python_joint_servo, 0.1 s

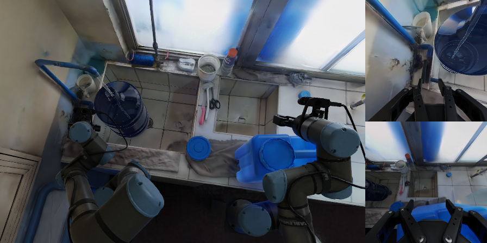R joints -72 -54 -112 -78 83 16, 372 -364 421, 48 0 -88, 0 -100 0, 88. L joints -39 -72 -152 -19 89 47, 334 498 113, 32 33 -89, 11 -94 -31, 47. Camera 69 -9 1245, 29 3 -96, 11 -99 0
right.servo_j([-1.260, -0.937, -1.955, -1.365, 1.443, 0.274])
right.gripper.move(0.088)
left.servo_j([-0.678, -1.252, -2.656, -0.331, 1.560, 0.820])
left.gripper.move(0.047)

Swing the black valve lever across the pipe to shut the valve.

left.servo_j([-0.746, -1.356, -2.647, -0.244, 1.644, 0.775])
left.gripper.move(0.006)
